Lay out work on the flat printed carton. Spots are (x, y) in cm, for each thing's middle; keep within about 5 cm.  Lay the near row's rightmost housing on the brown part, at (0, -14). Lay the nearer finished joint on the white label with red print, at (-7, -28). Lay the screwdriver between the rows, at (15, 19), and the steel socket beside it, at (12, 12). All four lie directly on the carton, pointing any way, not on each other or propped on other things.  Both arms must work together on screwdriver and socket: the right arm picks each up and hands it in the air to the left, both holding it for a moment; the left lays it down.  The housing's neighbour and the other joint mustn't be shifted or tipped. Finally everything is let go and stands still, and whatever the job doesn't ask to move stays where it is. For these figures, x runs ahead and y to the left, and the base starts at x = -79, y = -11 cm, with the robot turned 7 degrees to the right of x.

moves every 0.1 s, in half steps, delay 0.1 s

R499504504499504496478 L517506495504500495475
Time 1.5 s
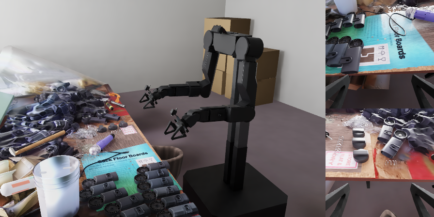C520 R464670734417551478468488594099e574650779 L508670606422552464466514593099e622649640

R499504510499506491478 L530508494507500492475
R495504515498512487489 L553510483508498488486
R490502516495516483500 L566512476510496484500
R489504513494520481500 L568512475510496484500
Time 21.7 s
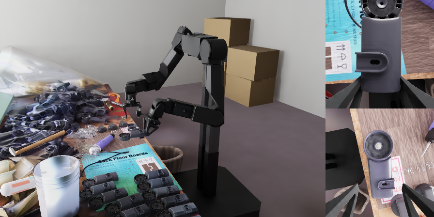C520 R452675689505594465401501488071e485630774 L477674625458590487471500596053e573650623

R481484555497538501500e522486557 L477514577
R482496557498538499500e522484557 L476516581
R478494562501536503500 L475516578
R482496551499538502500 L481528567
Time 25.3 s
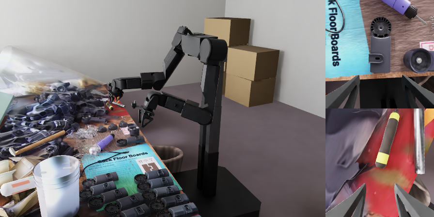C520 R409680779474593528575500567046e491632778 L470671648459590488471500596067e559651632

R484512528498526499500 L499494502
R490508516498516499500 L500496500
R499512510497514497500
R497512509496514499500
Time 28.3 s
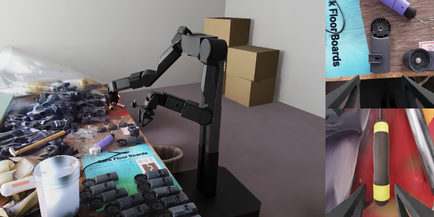C520 R401694789483593533590501544046e477626767 L470670648459590487471500596067e559651631

R503518503
R505518504
R503514503
R503508503
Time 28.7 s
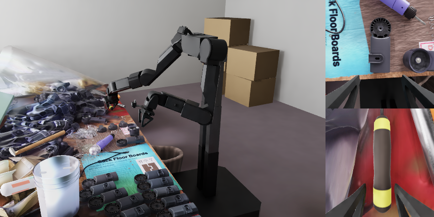C520 R400697790483593533590500544046e475625767 L470670648459590487471500596067e559651631

R502504505
R501500504
R501500504
R501498504
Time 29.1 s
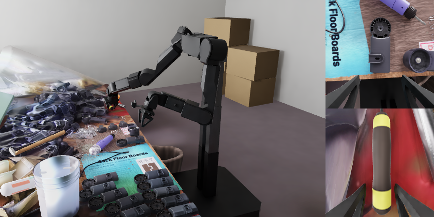C520 R400698789484593533590500544046e475624767 L470670648459590487471500596067e559651631

R501498504
R501498504
R501500504
R501498504
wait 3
R499500502502498501460 L500498500503502499491
R499500502500498500460 L499496502504502499491
R502500501500500500468 L496494499506502500494
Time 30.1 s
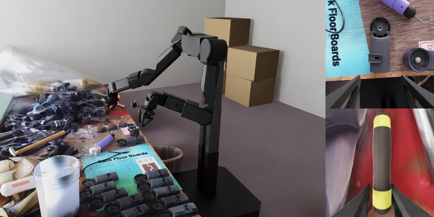C520 R400697789484593533590500544030e475624767 L470670648459590488471499596061e559651631

R502500501500500500473 L494492500506502500500
R503484503500500500473 L491490495506502500500
R509468505500500500473 L491490495510502501500
R505454510505498504490 L492488493510502501500
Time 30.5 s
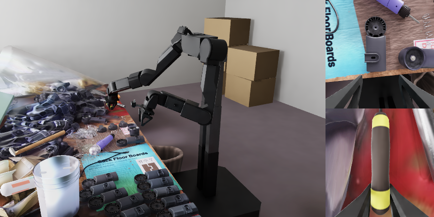C520 R402696789485594531590500543027e476625767 L469670650459591494474494596058e559651630

R502444513505498504490 L492488493513504500500
R500436513504498506490 L489486494515504501500
R500432513504498506490 L489484490513502500500
R508440488504498506490 L489484494515504501500
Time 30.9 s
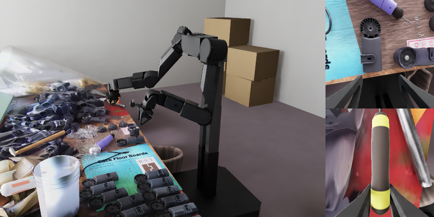C520 R404688789486594531590500543027e481628770 L468668650459591504477485596058e558650628

R514446467505498504490 L489484496515504501500e487490470
R517458445500492506490 L490486492513502500500e487488466
R519464441495488509490 L489486490510506501500
R524470438492486512490 L491486501515506501500
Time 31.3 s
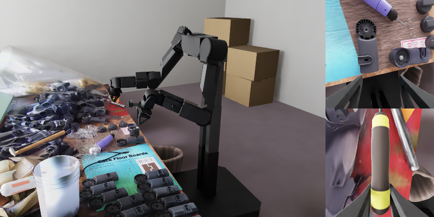C520 R409679782484594530590501544027e485631774 L466666650460590516481475595058e556649623

R523472436489484513490 L490486499515504501500
R524472432487482512490 L487484493515504501500e486484461
R526470433489482513490e541528493 L487486493515504501500e483480452
R526472431487484512490e541528487 L490488486509506499500
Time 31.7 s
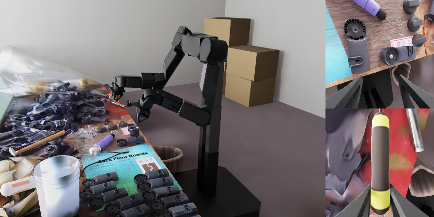C520 R414674771475594522585511552027e493635776 L465663651461587528485463592058e555648620

R530480420481486512490 L492490499513506498500
R528478427483486513490 L491492501515504499500
R529476430483486511490 L487492495515502499500e486480461
R530476428483486511490 L487492495515502499500e484474450
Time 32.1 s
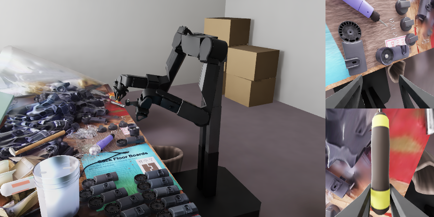C520 R419670758466594510578522559027e500640773 L464660652462584539489453588058e553645615

R530476428483484511490 L491494484507506498500
R533478425483484511490 L492496497514506496500
R532480427483484511490 L490496499516504497500e488484473
R534480423483484511490 L487492495516502497500e485478465
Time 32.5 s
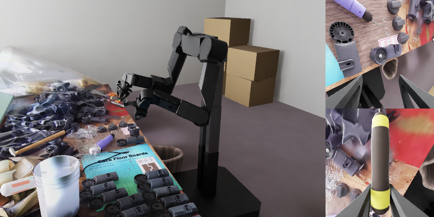C520 R425666745459591497570533563027e506643771 L462658652464579550493445583058e551642608

R534480427483484511490e528516480 L488494485509504499500
R532482427483484511490e528516480 L491496497513504498500
R533482429486484510490 L491498501516504497500e491484478
R535484423484484509490 L488492498516504497500e487478470
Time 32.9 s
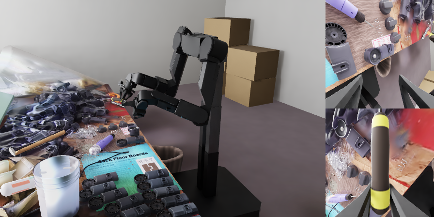C520 R431663733454587483561545566027e512647767 L461655653466573559495436577058e550639603

R535484423484484509490 L488496485508504496500
R537486426484484509490 L489496494514504496500
R535486425483484511490 L489496500516504497500
R537488424482484509490 L486492497516502497500e488482479
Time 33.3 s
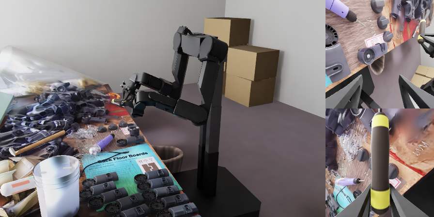C520 R437660719451581470550555567027e519650760 L460653652470568567498430571058e548636600

R539488427482486509490 L484488497517502500500e486478474
R535488430484486509490 L488496492509506499500
R539490427484484509490 L491502497514504496500
R537492426484484509490 L489498502516504497500
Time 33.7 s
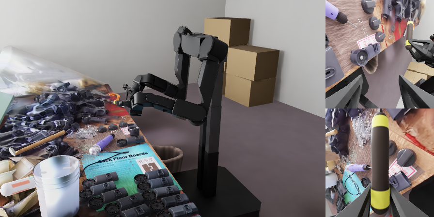C520 R443658705449574456539565565027e528652753 L458651653472560575501422563058e546633597

R539494427482486509490 L485494501518502498500e484486490
R536494428483486507490 L480492508518502498500e481484489
R539494427485484507490e527502488 L485500507510506497500
R536492428484484509490e522500497 L489506507512504496500
